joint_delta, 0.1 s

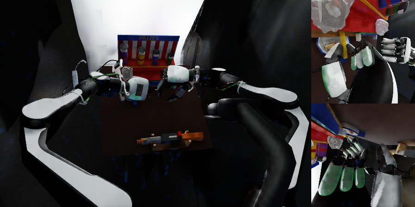R joints -29 -79 103 -65 65 6, 451 -55 81, -68 52 -51, -42 -85 -31, 28, tips 45 99 69, 47 46 72, 21 76 6, 35 73 -11, 48 72 -25. L joints 28 -76 92 92 -50 39, 520 67 44, 26 -2 -96, -10 -100 0, 9, tips 31 -88 70, 31 -52 72, 20 -73 13, 36 -71 1, 49 -73 -16. Camera -34 159 800, 52 -20 -83, -16 -98 13

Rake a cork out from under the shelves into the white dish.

R500500500500500500506t500500500i500500500l500500500 L507524466485534507491t500500500i500500500
